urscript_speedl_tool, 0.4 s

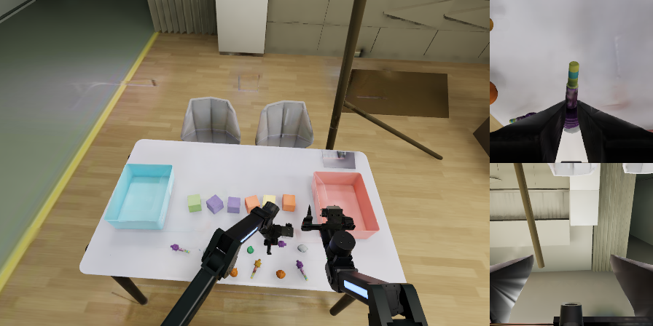R 285 793 454, 0 13 99, -100 -1 0, 84. L 156 1091 458, 42 91 -6, 13 0 99, 10. Camera 1152, 1 77 64, 100 -2 0

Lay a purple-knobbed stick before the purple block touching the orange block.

speedl(in_tool([0.000, 0.000, 0.000, 0.00, 0.00, 0.00]), a=5) # right
rq_move(0) # right
speedl(in_tool([0.012, 0.001, -0.004, -0.02, 0.02, -0.06]), a=5) # left
rq_move(255) # left
